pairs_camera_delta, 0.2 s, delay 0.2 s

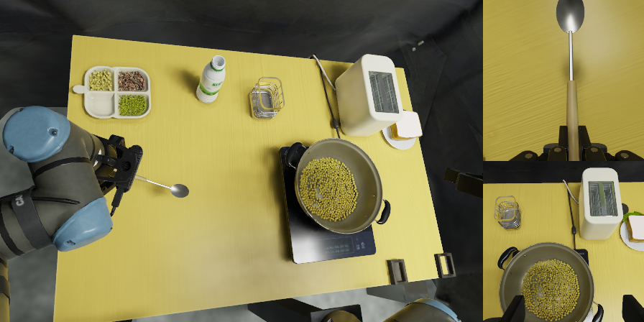R 416 22 583, -27 -25 93, 96 0 28, 88. L -274 26 715, 1 22 98, -27 94 -21, 12. Camera 874, 27 -25 -93

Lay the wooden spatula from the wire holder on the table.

L: position x=-91 y=+83 z=+9 rotation rx=-2.0 ry=+0.3 rz=-19.1 grip=-12
